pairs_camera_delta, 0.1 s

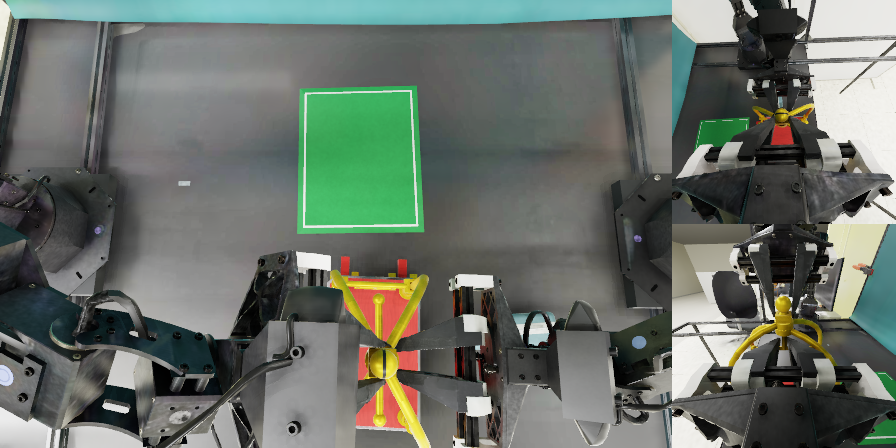R 46 122 405, -100 -2 6, 3 -97 24, 8. L 30 110 354, 79 16 59, -3 97 -23, 21. Camera 680, -4 -23 -97

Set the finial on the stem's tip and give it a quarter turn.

R: position x=-1 y=-1 z=+1 rotation rx=+0.0 ry=-0.1 rz=-0.1 grip=-8 | L: position x=+1 y=-1 z=+2 rotation rx=+0.2 ry=-0.1 rz=-0.2 grip=-21
